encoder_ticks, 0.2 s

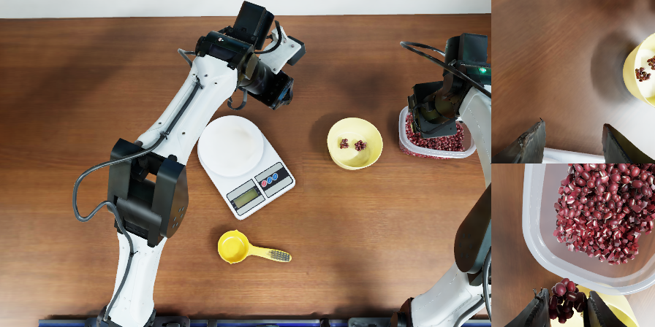R joints -9 108 86 -53 -5 75, 419 -301 117, 27 4 -96, -96 -12 -27, 20. L joints -25 130 119 -55 22 12, 464 -27 139, 18 -49 -85, -66 -70 26, 42. Camera 29 35 908, 34 1 -94, 0 -100 -1
1943,3282,3023,1449,1995,2898,20,1763,3531,3404,1420,2294,2186,42

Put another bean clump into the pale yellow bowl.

2032,3352,3103,1328,1962,2759,19,1763,3531,3404,1420,2294,2186,42
